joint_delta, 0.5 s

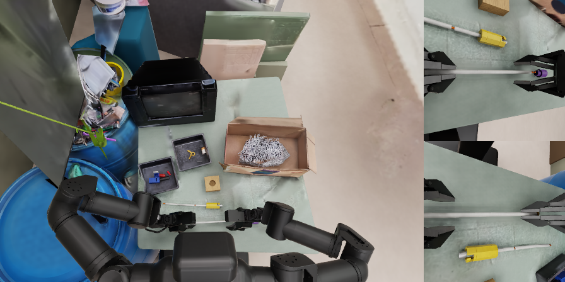R joints -26 -67 69 -135 -15 38 33, 216 -109 34, -5 55 -84, 100 7 -1, 39. L joints 87 130 37 -134 58 19 13, 204 61 42, 5 -58 -81, -100 -8 0, 8. Camera 76 -7 1314, 38 -1 -92, 2 -100 2

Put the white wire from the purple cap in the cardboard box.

R499501500497501501497501 L500500500500500500500492
